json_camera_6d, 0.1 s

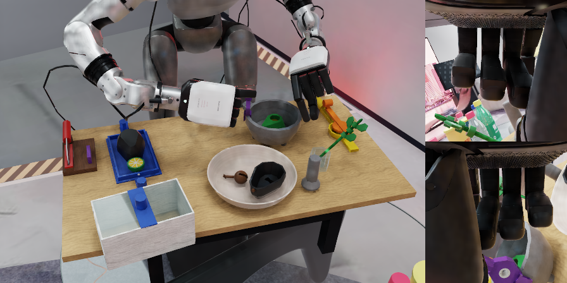R 53 -111 1041, 39 -27 88, 92 15 -36, 33, tips 5 91 209, -10 171 199, -14 78 131, -32 79 122, -51 87 115. L 225 -57 1052, -11 97 21, 49 -13 86, 31, tips -56 -94 195, -71 -172 185, -50 -79 119, -66 -78 108, -83 -83 96. Camera 874, 0 -79 -62
{"right": {"position": [0.053, -0.111, 1.041], "rotation": [0.036, -0.952, -0.305, 0.921, 0.150, -0.359], "gripper": 0.033, "thumb": [0.005, 0.091, 0.209], "index": [-0.010, 0.171, 0.199], "middle": [-0.014, 0.078, 0.131], "ring": [-0.032, 0.079, 0.122], "little": [-0.051, 0.087, 0.115]}, "left": {"position": [0.225, -0.057, 1.052], "rotation": [-0.865, -0.199, 0.461, 0.490, -0.133, 0.862], "gripper": 0.031, "thumb": [-0.056, -0.094, 0.195], "index": [-0.071, -0.172, 0.185], "middle": [-0.050, -0.079, 0.119], "ring": [-0.066, -0.078, 0.108], "little": [-0.083, -0.083, 0.096]}}

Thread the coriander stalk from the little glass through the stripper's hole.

{"right": {"position": [0.045, -0.117, 1.029], "rotation": [0.037, -0.931, -0.364, 0.836, 0.228, -0.499], "gripper": 0.035, "thumb": [0.005, 0.091, 0.209], "index": [-0.010, 0.171, 0.199], "middle": [-0.014, 0.078, 0.131], "ring": [-0.032, 0.079, 0.122], "little": [-0.051, 0.087, 0.115]}, "left": {"position": [0.241, -0.052, 1.041], "rotation": [-0.859, -0.027, 0.511, 0.511, -0.094, 0.854], "gripper": 0.040, "thumb": [-0.056, -0.094, 0.195], "index": [-0.071, -0.172, 0.185], "middle": [-0.050, -0.079, 0.119], "ring": [-0.066, -0.078, 0.108], "little": [-0.083, -0.083, 0.096]}}
